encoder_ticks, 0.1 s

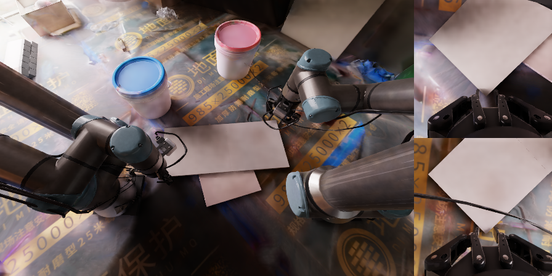R joints 91 -91 144 -144 -90 40, 324 -245 25, 0 0 -100, 63 78 0, 41. L joints -21 -137 164 -115 -91 108, 74 216 26, 0 3 -100, -63 -77 -2, 40. Camera -64 32 651, 43 3 -90, 2 -100 -2
3085,1016,3690,413,1023,2506,41,1804,487,3911,739,1016,3277,40

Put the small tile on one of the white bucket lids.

3084,1031,3698,392,1023,2506,40,1820,533,3921,686,1016,3294,40
